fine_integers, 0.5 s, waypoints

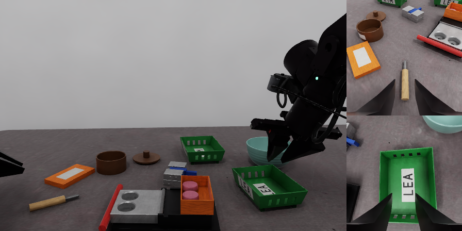R 304 -233 95, 48 20 -85, 11 -98 -17, 29. L 297 250 92, 41 -77 -49, -88 -48 0, 24. Camera -224 4 307, 97 -7 -23, -7 -100 0
30363,-23254,9507,-28521,-880,-7476,2851,29684,24962,9168,20132,-11974,11727,2386

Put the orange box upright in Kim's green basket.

27017,-14744,10991,-29615,547,-7808,5604,29678,24947,9187,20114,-11968,11738,2430
